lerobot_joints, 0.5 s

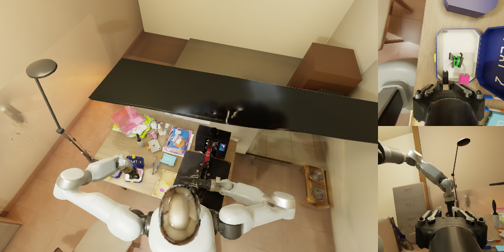R joints -28 24 -59 114 59 33 -29, 283 7 275, 17 98 11, 98 -15 -16, 26. L joints -50 -27 131 -99 149 -6 -39, 373 346 58, -2 -19 -98, 99 -11 0, 14. Camera -101 -20 1455, 56 -2 -83, -2 -100 1
{"right_j1.pos": -28.1, "right_j2.pos": 23.5, "right_j3.pos": -58.9, "right_j4.pos": 114.3, "right_j5.pos": 59.3, "right_j6.pos": 32.6, "right_j7.pos": -28.9, "right_grip.pos": 26, "left_j1.pos": -49.8, "left_j2.pos": -27.2, "left_j3.pos": 131.3, "left_j4.pos": -99.2, "left_j5.pos": 148.9, "left_j6.pos": -5.8, "left_j7.pos": -39.3, "left_grip.pos": 13}

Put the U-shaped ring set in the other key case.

{"right_j1.pos": -28.1, "right_j2.pos": 23.5, "right_j3.pos": -58.9, "right_j4.pos": 114.3, "right_j5.pos": 59.3, "right_j6.pos": 32.6, "right_j7.pos": -28.9, "right_grip.pos": 26, "left_j1.pos": -48.0, "left_j2.pos": -29.4, "left_j3.pos": 133.4, "left_j4.pos": -94.5, "left_j5.pos": 147.5, "left_j6.pos": -1.3, "left_j7.pos": -37.7, "left_grip.pos": 0}
